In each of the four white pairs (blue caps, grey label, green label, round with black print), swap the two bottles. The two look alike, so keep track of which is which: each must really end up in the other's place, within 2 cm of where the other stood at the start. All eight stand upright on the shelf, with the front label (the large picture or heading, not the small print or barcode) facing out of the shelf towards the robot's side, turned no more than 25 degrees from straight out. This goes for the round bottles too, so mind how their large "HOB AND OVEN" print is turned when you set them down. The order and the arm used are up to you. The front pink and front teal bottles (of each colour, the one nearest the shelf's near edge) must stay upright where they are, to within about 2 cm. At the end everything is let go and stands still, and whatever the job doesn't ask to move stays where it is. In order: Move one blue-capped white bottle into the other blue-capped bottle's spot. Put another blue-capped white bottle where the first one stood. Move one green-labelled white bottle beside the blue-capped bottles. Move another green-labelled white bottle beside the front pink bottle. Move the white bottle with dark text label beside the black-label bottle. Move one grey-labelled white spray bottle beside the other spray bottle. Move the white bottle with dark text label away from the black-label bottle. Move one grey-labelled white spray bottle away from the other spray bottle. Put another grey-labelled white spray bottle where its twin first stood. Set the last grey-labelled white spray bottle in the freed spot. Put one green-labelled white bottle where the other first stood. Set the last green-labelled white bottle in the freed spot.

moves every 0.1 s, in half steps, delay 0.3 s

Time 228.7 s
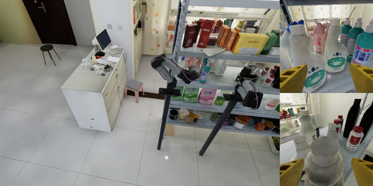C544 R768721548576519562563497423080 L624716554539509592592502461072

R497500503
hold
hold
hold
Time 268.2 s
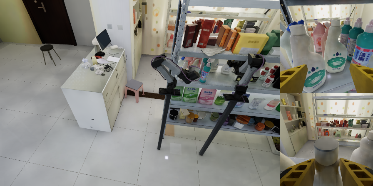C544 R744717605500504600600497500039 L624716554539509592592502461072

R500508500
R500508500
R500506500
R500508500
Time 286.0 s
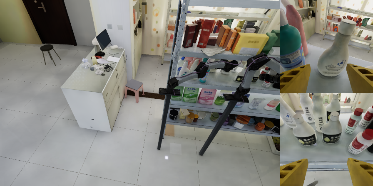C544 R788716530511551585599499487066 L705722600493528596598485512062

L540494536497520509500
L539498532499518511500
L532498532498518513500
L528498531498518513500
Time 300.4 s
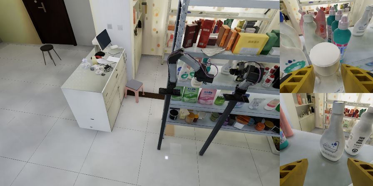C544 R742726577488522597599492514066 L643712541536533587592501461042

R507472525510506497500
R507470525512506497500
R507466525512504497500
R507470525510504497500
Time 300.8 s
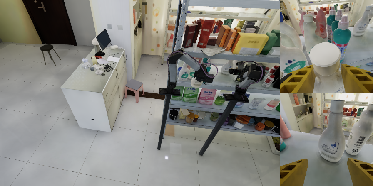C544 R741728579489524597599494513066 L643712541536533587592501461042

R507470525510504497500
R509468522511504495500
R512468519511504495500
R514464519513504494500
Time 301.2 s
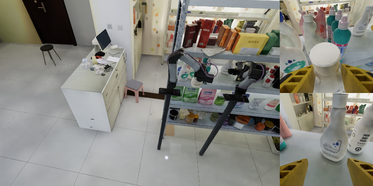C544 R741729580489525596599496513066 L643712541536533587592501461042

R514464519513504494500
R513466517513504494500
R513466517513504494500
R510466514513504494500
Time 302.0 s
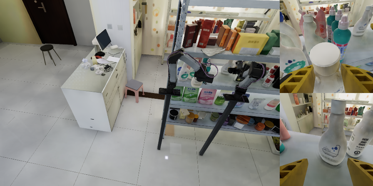C544 R742725582490522597599494512066 L643712541536533587592501461042

hold
hold
hold
hold
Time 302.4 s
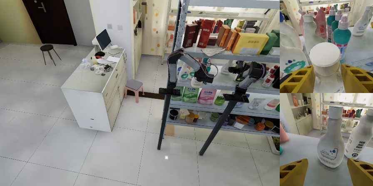C544 R742724583491521597599493511066 L643712541536532587592501461042

R500504500
R500506500
R500506500
R500504500
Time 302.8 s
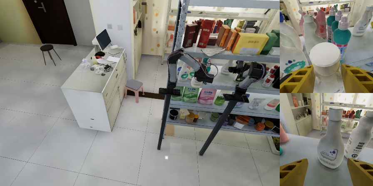C544 R742724583491520598599493511066 L643712541536532587592501461042

R500504500
hold
hold
hold
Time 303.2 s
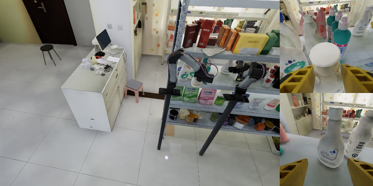C544 R742724583491521597599493511066 L643712541536532587592501461042

R512492526503512503500
R524480551506524505500
R527476555507528504500
R527464555511526503500
R524462551511524503500
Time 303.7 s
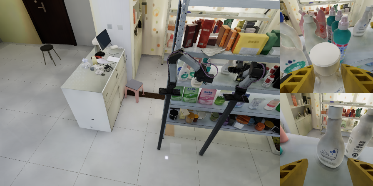C544 R742725585493523597600495509066 L643712541536532587592501461041

R517468549509520503500
R511474543507516502500
R512480532505516503500
R512484528503516503500
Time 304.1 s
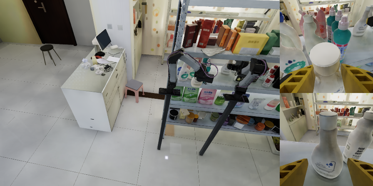C544 R744722595502521598600497499066 L643712541536532587592501461041

R512486526503514503500
R511490524501512504500
R510496518501510502500
R504492522501508502500
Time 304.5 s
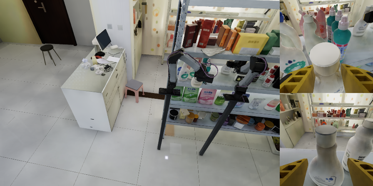C544 R744719600507519598600498493066 L643712541536532587592501461041

R501488525502506501500
R499490519
R502496508
R502502501
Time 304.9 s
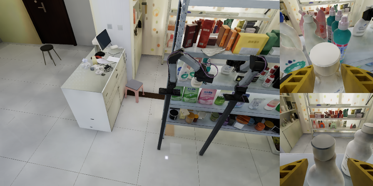C544 R745717604510518598599499490066 L643712541536532587592501461041

R502504499
hold
hold
hold
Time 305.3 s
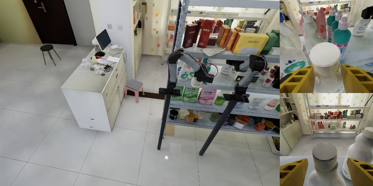C544 R745716605511518598599499489066 L643712541536532587592501461041

hold
hold
R500500500500500500460
R500500500500500500460
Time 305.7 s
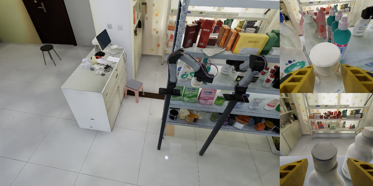C544 R745716605512518598599499488066 L643712541536532587592501461041

R500500500500500500466
R502500499500500500476
R500500500500500500476
R500500500500500500476
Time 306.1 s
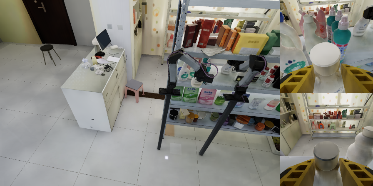C544 R745716605512518598599499488038 L643712541536532587592501461041

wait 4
R501490496504500499490
R500480494506500498490
R500480494506500498490
R500478494506500500490
R500478494506500500490
R500478494506500498490
R500478494506500498490
R500478494506500500490
R499480496508500500490
R499480498508500500490
R500480500508500500490
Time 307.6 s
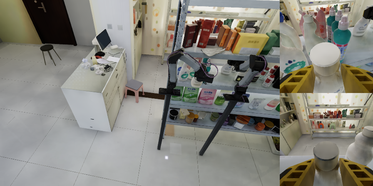C544 R745716604512519597599499488038 L643712541536532587592501461041

R500480500508500500490
R501480502508500500490
R499480502508500498490
R499480502508500498490
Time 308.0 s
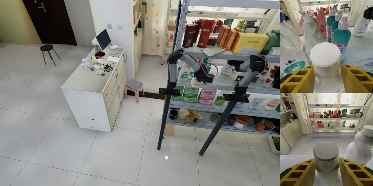C544 R745716604512519597599499488038 L643712541536532587592501461041

R501482502508500498490
R501482504508500498490
R501482504508500498490
R501482504508500498490
R501482504508500498490
R501482504506500498490
R501484504506500498490
R501488502
R501488502
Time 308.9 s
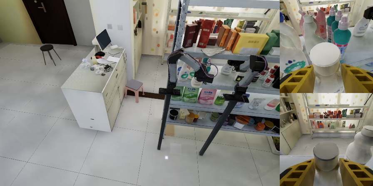C544 R745716604512518598599499488038 L643712541536532587592501461041

R501490502
R501494502
R501496502
R501496502
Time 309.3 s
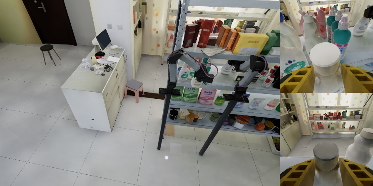C544 R745715604512516598599499488038 L643712541536532587592501461041

R501496502
R501496502
R489496499504500499490
R480494497505498496490
R472494498507498496490
R466500498505496496490
R467508495503496497490
R469514495501496498490
R472518496501496496490
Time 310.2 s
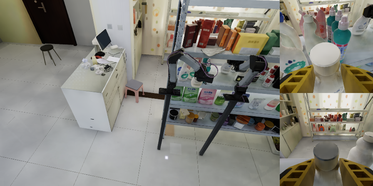C544 R741712605510512599599498490038 L643712541536532587592501461041

R470520498499496496490
R468520499499496496490
R469524501497494497490
R469530501495494497490
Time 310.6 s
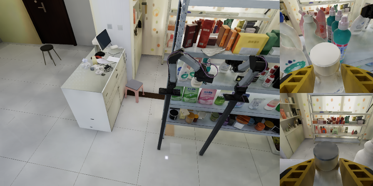C544 R736711605507509599600497493038 L643712541536532587592501461041

R471534500495496497490
R469534501495496497490
R467532501495494497490
R468526503496494499490
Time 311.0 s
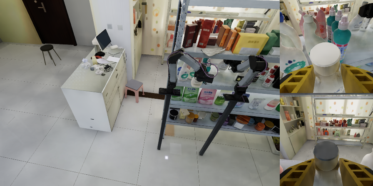C544 R731710605503506600600497497038 L643712541536532587592501461041

R470522505498494499490
R469518507498494499490
R465512510499494498490
R460508512499496498490
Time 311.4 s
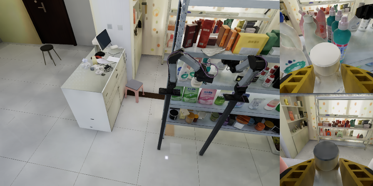C544 R725710606499505600600496501038 L643712541536532587592501461041

R455502516502496499490
R444500517502494499490
R439500518504492501490
R455512511502496499490
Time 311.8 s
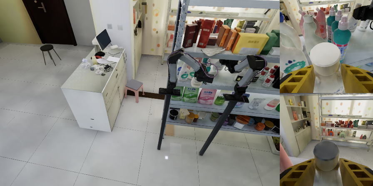C544 R718712606495505600600496505038 L643712541536532587592501461041

R476528505498498499490
R498544501493502498490
R508554498489504497490
R508582491475502495490
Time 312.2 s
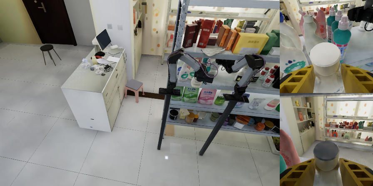C544 R709712607489504599599496511038 L643712541536532587592501461041

R509602487467502493490
R509602487464502492490
R507592489467502493490
R507586489469502495490
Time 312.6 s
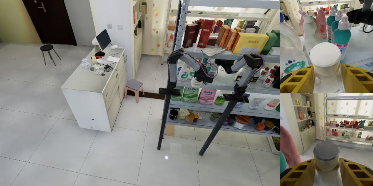C544 R710715607490506599599496511038 L643712541536532587592501461041

R507586489469502495490
R507586489469502495490
R507586489469502495490
R507586489469502495490
R507584489469502495490
R507582489471502494490
R505538496485500498490
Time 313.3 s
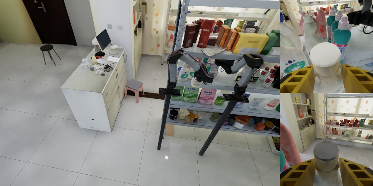C544 R710716607490507599599496511038 L643712541536532588592501461041

R501496502501500502490
R501496502
hold
hold
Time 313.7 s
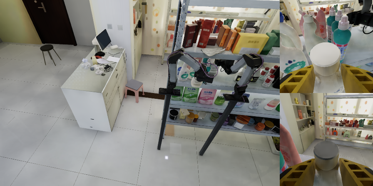C544 R710716607490506599599496510038 L643712541536532588592501461041

hold
R499490504506500500490
R498480507513500500490
R497486505513500500490
R499492502508500500490
R499498498506498498490
R499498498
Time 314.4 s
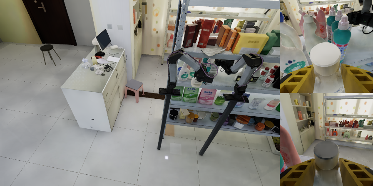C544 R710716608491504599600497509038 L643712541536532588592501461041

R498498499501498498490
hold
hold
hold
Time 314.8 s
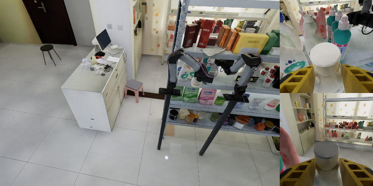C544 R710716608491502600600497509038 L643712541536532588592501461041

hold
R499498498499500498528
R500498500499500498528
R500498500499500498522
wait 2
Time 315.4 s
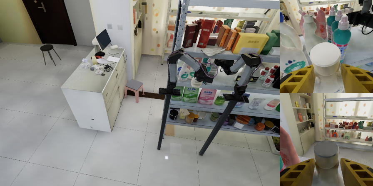C544 R710716608491502600600497509064 L643712541536532588592501461041

hold
R500496500
R500494500
hold
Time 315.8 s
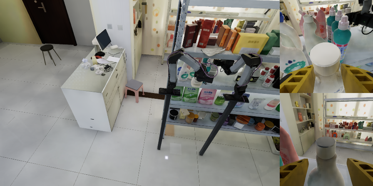C544 R710716608491502600599496509064 L643712541536532588592501461041

hold
R499504502
R499504502
R500502492
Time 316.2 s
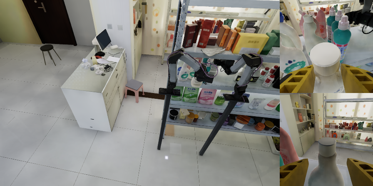C544 R710715608491502600599496509064 L643712541536532588592501461041

R501502481
R496500472500496500500
R489502464498492501500
R504520449493482498500
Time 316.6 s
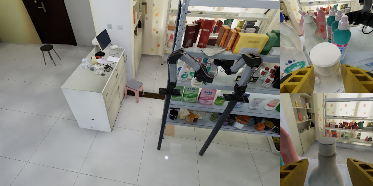C544 R710714607491502600599496509064 L643712541536532588592501461041

R519538438490472495500
R518540449490476495500
R515544454488478495500
R505540455486478496500
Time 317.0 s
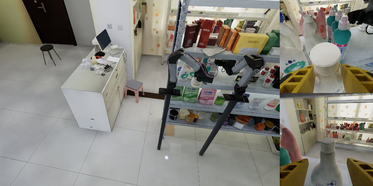C544 R712714601486502599599496514064 L643712541536532588592501461041

R509542452486478496500
R508532462489484497500
R504530472491488498500
R505528474491492498500
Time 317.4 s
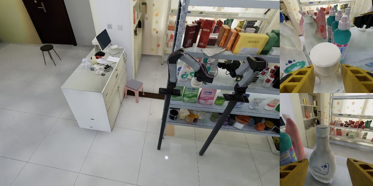C544 R718718595480506598598495520064 L643712541536532588592501461041

R513524475492496500500
R514520477494498500500
R511518480494498500500
R509522481494498500500
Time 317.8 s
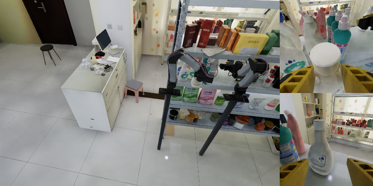C544 R721719592477508597597494523064 L643712541536532588592501461041

R509524481494498500500
R509522483494498500500
R506520484494498500500
R500516487
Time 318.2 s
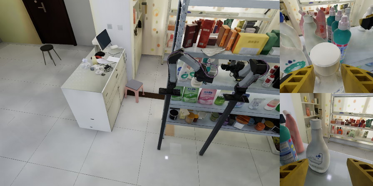C544 R723719590478508597597494522064 L643712541536532588592501461041

R495518489494498502500
R495522491494498502500
R495522491494498502500
R495522491494498502500
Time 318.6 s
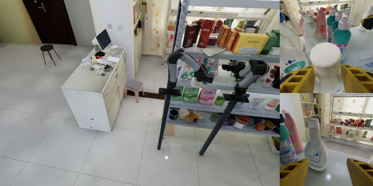C544 R725719589478508597597494522064 L643712541536532588592501461041

R496516493
R497510497
R498504499
hold
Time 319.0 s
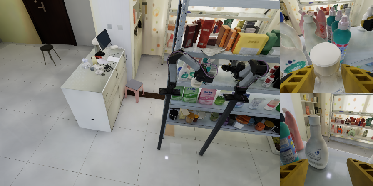C544 R724721588478510597597495523064 L643712541536532588592501461041

hold
R500494500
hold
hold
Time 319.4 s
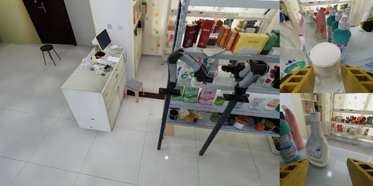C544 R724722588477511597597495523064 L643712541536532588592501461041

hold
R503516476492490500500
R509534452484478501500
R508542443479476500500
R515542437475476501500
R517544432473476502500
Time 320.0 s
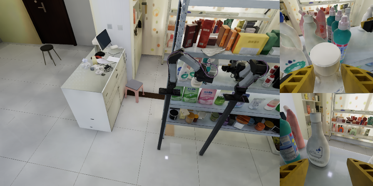C544 R726723585475512596597496525064 L643712541536532588592501461041

R534528433478482502500
R532516438482484501500
R522514441480484504500
R521508446483486505500
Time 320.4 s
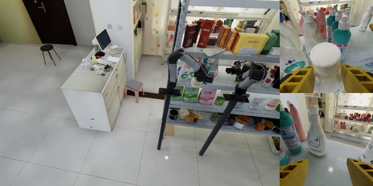C544 R734724577472518594596495529064 L643712541536532588592501461041

R520506446485490506500
R517510445486494508500
R515508445486496510500
R516502447488498510500
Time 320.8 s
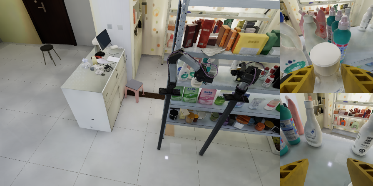C544 R742725569473523593596496529064 L643712541536532588592501461041

R518500449489502512500
R519500451489504514500
R521498450489508514500
R523494449491510513500
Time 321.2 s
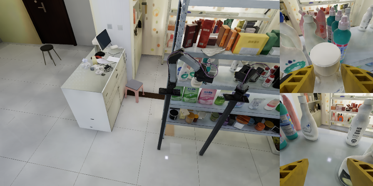C544 R749725561478528593597498524064 L643712541536532588592501461041

R519490453491510513500 L530496497496502493490
R515488458493508512500 L560492493493502483490
R510486464493508511500 L586488489491502476490
R502486472495504510500 L583484490489502476490
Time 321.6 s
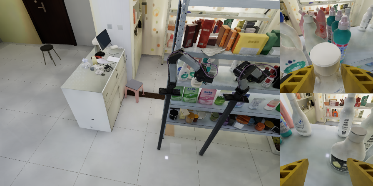C544 R757726553487534593599503513064 L643712541537532587592501461041

R510482470495506510500 L591478490488502474490
R521482467491508513500 L596474492488504474490
R534480459489512512500 L608474491488504472490
R521484467489510512500 L593478491486504475490
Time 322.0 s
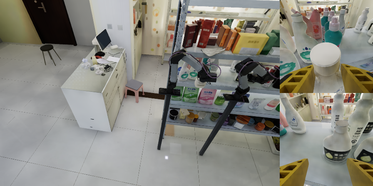C544 R762725548492536593600503508064 L653712540540531586592495460041

R521482465489508512500 L598472494488504472490
R524480462488508514500 L603468496487506470490
R539474455488510516500 L613464502488506468490
R525478465490508515500 L598466500487506470490
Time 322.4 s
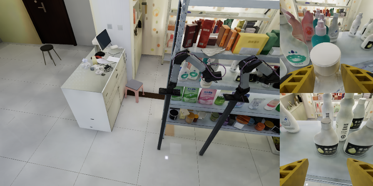C544 R770723542499541591600504500064 L665711540541529586591489460041

R526478469490506507500 L594464501489508470490
R532478468488508501500 L593460506489510470490
R553474461488510495500 L599458510490510467490
R544480466491508497500 L590460509490510467490
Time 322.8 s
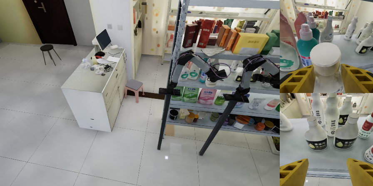C544 R779720536505546589600503493064 L676710541542526587591485461041

R527486477495504504500 L596456515493510469490
R511492486496500507500 L604452521495510468490
R502492491498500509500 L612450532500512471490
R493492496501500510500 L611448538502512470490
